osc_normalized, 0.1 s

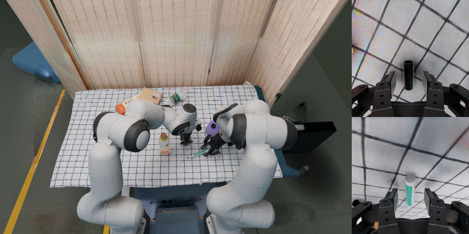R 383 -180 26, -23 66 -72, -94 -33 0, 38. L 452 -57 28, -5 7 -100, -87 -49 1, 38. Camera -163 -13 1219, 56 0 -83, -1 -100 -1

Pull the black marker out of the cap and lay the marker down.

[0.000, 0.000, 0.000, 0.000, 0.000, 0.000, 0.10, -0.002, 0.002, 0.009, 0.000, 0.000, 0.000, 0.12]
